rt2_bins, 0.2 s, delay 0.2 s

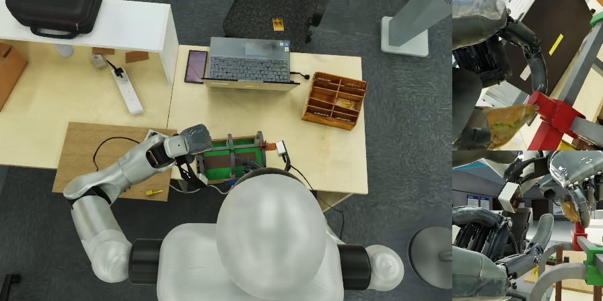R 326 1 232, 35 74 57, 33 47 -82, 55, tips 24 100 131, 18 160 138, 2 107 74, -19 110 78, -39 109 74. L 376 150 190, 31 22 -92, -55 84 2, 14, tips 56 -118 110, 56 -140 128, 28 -105 67, 7 -114 72, -12 -119 68. Camera -21 46 1323, 33 1 -94, 3 -100 0

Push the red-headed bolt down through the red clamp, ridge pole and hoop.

0 128 128 128 128 128 128 89 128 128 128 128 128 128 128 128 128 128 128 128 128 128 128 128 128 128 128 128 128 193 128 130 130 128 128 128 128 128 128 128 128 128 128 128 128
